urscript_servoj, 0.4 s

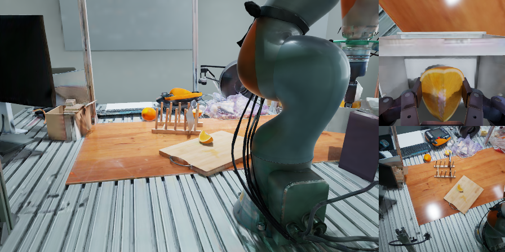R joints -52 20 0 -100 0 60 -105, 298 -386 162, 0 0 -100, 81 -59 0, 57. Camera -584 314 407, 94 -17 -29, -18 -98 0
servoj([-0.9135, 0.3533, 0.0034, -1.7384, -0.0042, 1.0408, -1.8302])
rq_move(89)

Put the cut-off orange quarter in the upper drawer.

servoj([-0.9129, 0.3592, 0.0030, -1.7445, -0.0053, 1.0306, -1.8295])
rq_move(204)
